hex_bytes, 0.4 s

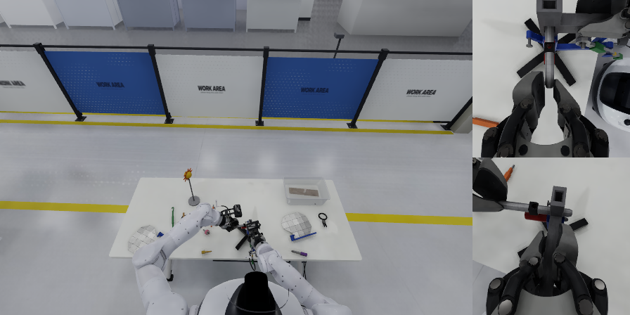R 93 1157 568, -29 48 83, 94 0 33, 19. L 4 1157 595, 66 74 13, 20 -1 -98, 11. Camera 1323, 0 71 70, 100 0 0

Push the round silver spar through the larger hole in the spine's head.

800800800800800800F2A85780384C800800800F37
